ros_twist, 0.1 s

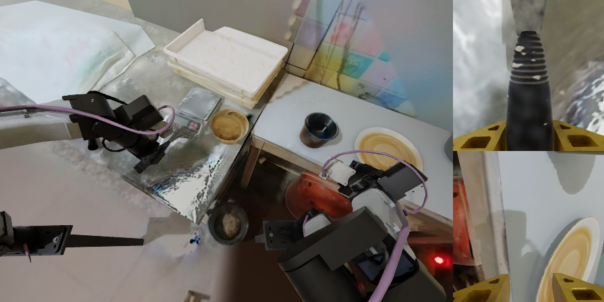R 179 -582 64, 62 -33 -71, 62 -34 71, 29. L 241 47 85, 13 -12 -98, -60 -80 2, 27. Camera -21 -177 615, 46 -1 -89, -2 -100 0

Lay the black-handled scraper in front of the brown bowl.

right_twist: {linear: {x: -0.040, y: -0.127, z: -0.009}, angular: {x: 0.00, y: -0.23, z: -0.33}}
right_gripper: {position: 0.028}
left_twist: {linear: {x: -0.093, y: -0.120, z: -0.005}, angular: {x: 0.02, y: 0.01, z: 0.10}}
left_gripper: {position: 0.000}
